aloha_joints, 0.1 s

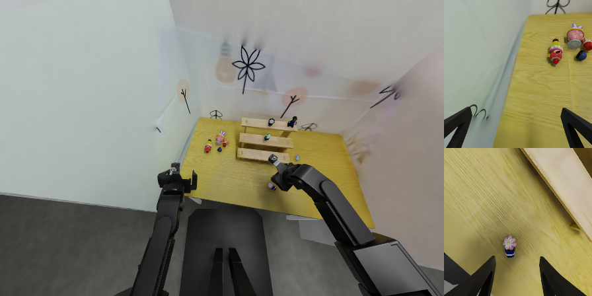R joints 11 25 10 -107 -15 24 71, 391 -226 117, 28 10 -95, 64 -76 11, 50. L joints -27 -1 -5 111 -9 7 -29, 402 205 150, 82 10 -56, 2 -99 -15, 99. Torso joints 0. Base. Camera 220 26 676, 50 0 -86, 0 -100 0
[-0.473, -0.019, -0.080, 1.931, -0.160, 0.120, -0.501, 0.99, 0.192, 0.436, 0.183, -1.868, -0.260, 0.416, 1.246, 0.50, 0.000, 0.000, 0.000, 0.000]

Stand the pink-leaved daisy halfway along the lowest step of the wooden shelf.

[-0.473, -0.019, -0.080, 1.931, -0.160, 0.120, -0.501, 0.99, 0.147, 0.437, 0.236, -1.794, -0.274, 0.454, 1.322, 0.50, 0.000, 0.000, 0.000, 0.001]
